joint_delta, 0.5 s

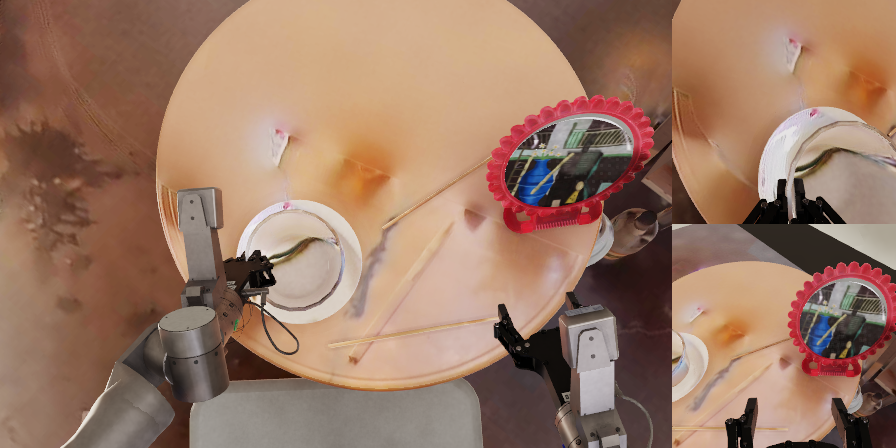R joints -59 17 1 -127 8 12 -3, 259 -235 224, 80 11 -59, 14 -99 0, 70. L joints 1 26 46 -93 -62 22 38, 359 98 77, 54 -20 -82, -2 -97 23, 6. Camera 147 -3 1199, 22 -1 -98, -4 -100 0

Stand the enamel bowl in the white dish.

L497495505519506490488494
